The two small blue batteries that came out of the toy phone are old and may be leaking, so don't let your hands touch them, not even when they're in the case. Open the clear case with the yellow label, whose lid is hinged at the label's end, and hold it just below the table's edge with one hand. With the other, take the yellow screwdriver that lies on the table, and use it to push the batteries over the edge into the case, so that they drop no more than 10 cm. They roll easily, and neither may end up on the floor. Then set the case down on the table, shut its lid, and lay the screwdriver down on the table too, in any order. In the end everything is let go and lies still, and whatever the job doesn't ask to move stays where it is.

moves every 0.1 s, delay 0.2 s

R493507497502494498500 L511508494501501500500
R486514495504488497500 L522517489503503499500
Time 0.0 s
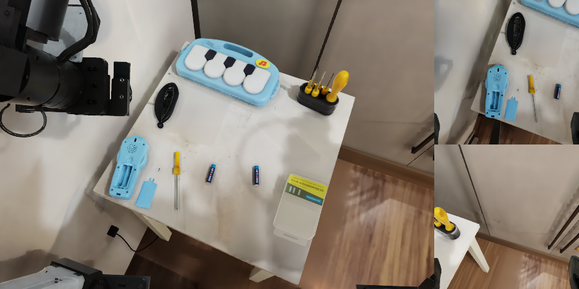C565 R607601316503555583600499497098 L454599320502588547600501495098

R482517494504485496500 L527519487504503499500
R479510493508482494500 L528515489508501497500
R478507495510480493500 L528512492510499496500
R479508496509481494500 L526512494509499497500
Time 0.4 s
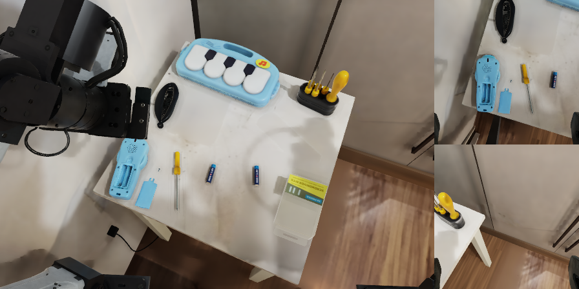C565 R603609313496556583600497507098 L462607314504589545599501488098

R478509496509480494500 L527512495510499496500
R476509496510479493500 L528513495510498496500
R477509495509480494500 L526513494510498496500
R476510494509479494500 L527512494510498496500
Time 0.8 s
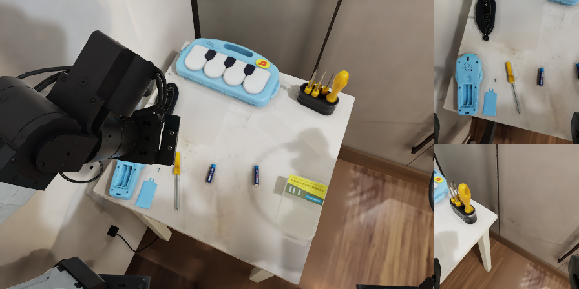C565 R598614311484550585597491523098 L471614309508588548598501483098

R476509494510478494500 L528513495510498495500
R477510494509479494500 L527511495509498495500
R476510493509479494500 L528512495509498495500
R475510492510478494500 L530513495510498494500
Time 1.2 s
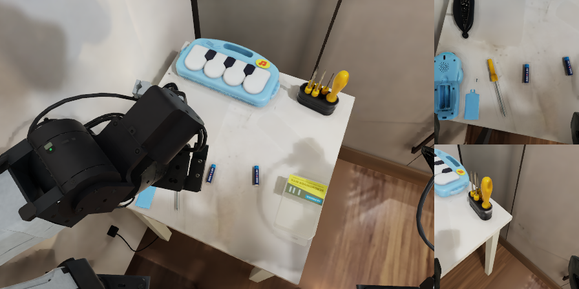C565 R592620309471547583591485540098 L481622304511586551598501478098

R477510492510480494500 L529514495509498495500
R476511492510479494500 L530516494508498496500
R476512491510479494500 L532516495508498495500
R476511491509479495500 L530516495508498495500
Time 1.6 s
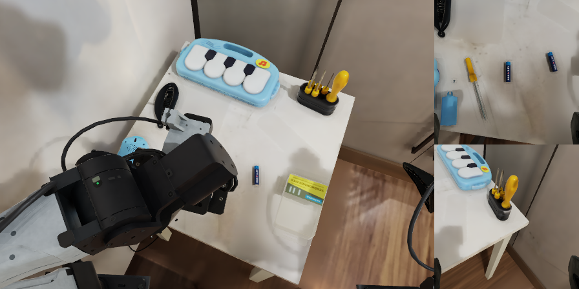C565 R586626307459545580581478554098 L490628299515582555597500474098

R476512490509479495500 L530517494508498495500
R474512490510478495500 L532516493509499495500
R474512490509479495500 L531515493508499495500
R474513489509478495500 L531517493508499495500
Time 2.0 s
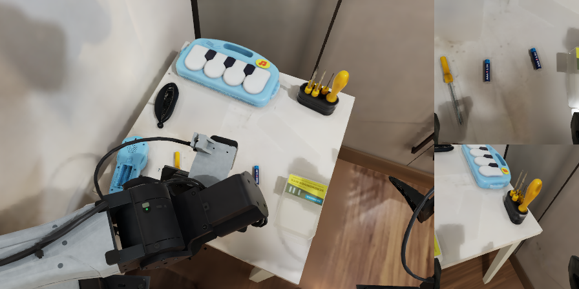C565 R581632306449543574570470565098 L500635295518580557596499471098

R475513489509478495500 L532517493508499495500
R477514490508480496500 L530516493508500495500
R476516489507479496500 L532517492508500495500
R475516489508479496500 L532517492508500495500
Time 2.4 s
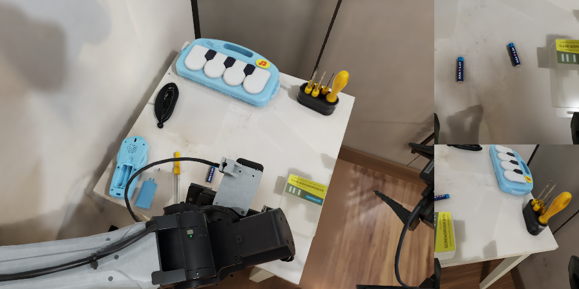C565 R575637303438542566554462575098 L509643290521577560594500467098

R477514489507480497500 L531516492508500495500
R477515488508480497500 L532517491508501495500
R478514489508480497500 L531515491508500495500
R478514489507481497500 L530515492507500495500
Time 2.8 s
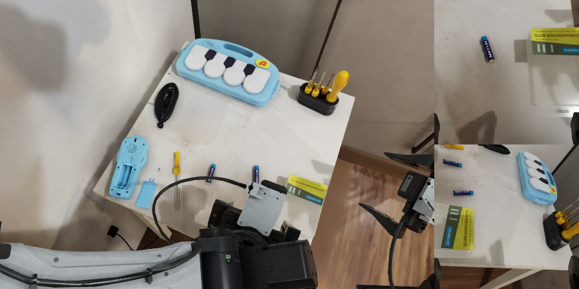C565 R569643301429543556538456581098 L519650286525574562593499463098

R484508491506485498500 L522507496506499495500
R486506492506487499500 L521501498506499494500
R487505493505489500500 L521497498506499494500
R486506491504489500500 L521500497506500495500
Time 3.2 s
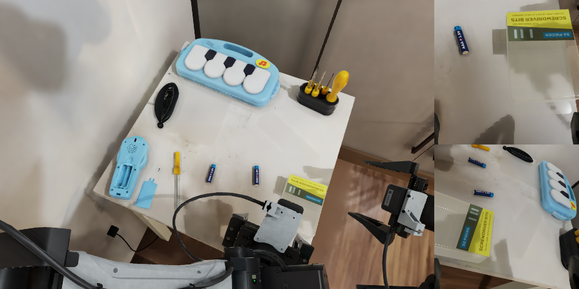C565 R564647300424544548524450583098 L525657283527572564592500461098

R488505492503490501500 L520500497505500496500
R490504493502491501500 L517498499505499496500
R491504493501492501500 L516496500505499495500
R491503492501493501500 L514496500505499496500
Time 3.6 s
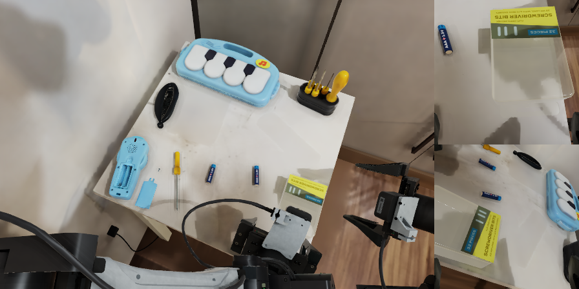C565 R562649299422544544516447583098 L529660281528571564591500460098

R491502492501493502500 L513497499504499496500
R491503492501493502500 L513498499504499497500
R492503493500494502500 L512496499504499497500
R493501493499495502500 L510495501504499497500
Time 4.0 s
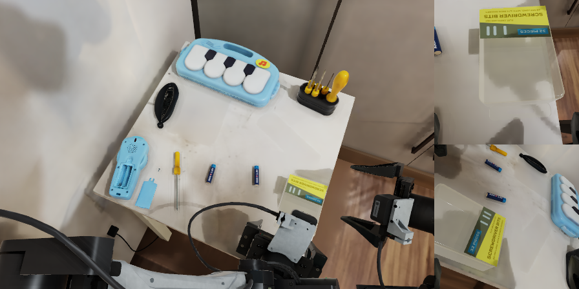C565 R560651298420544541511445583098 L531661280530570565591499459098

R494499493499496502500 L508493502504498497500
R495499494499497503500 L506493502504498497500
R496499494499497503500 L506493502504498498500
R496499494499497503500 L505494502503499498500
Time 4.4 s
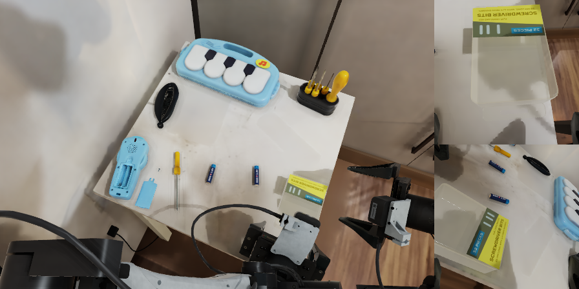C565 R559652298420544539510444583098 L533661280531569565591499459098

R496499494499497502500 L504495502503499498500
R497500495498498502500 L502497501
R498501496 L501498501
R499501497
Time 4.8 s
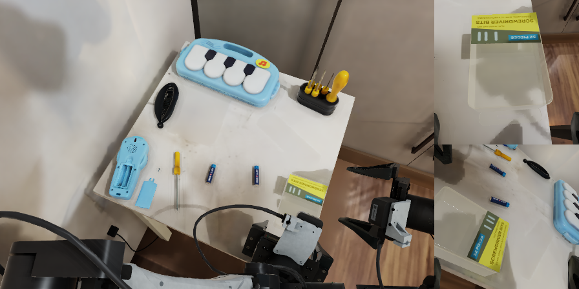C565 R559651297418543538509444582098 L534660280531567568591498459098

R499501498
hold
hold
hold
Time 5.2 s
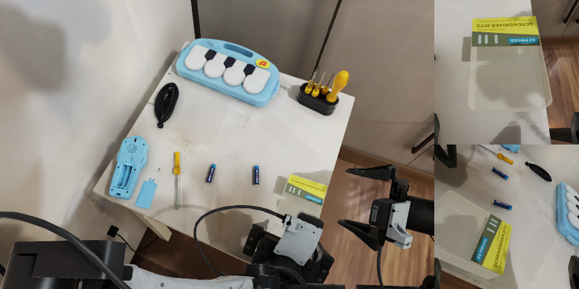C565 R558651296417543537509445583098 L534660280531566568591498460098

hold
L504509505499498502500
L507517511499495503500
L511522513499496504500
L510524514498498503500
L507520515498499502500
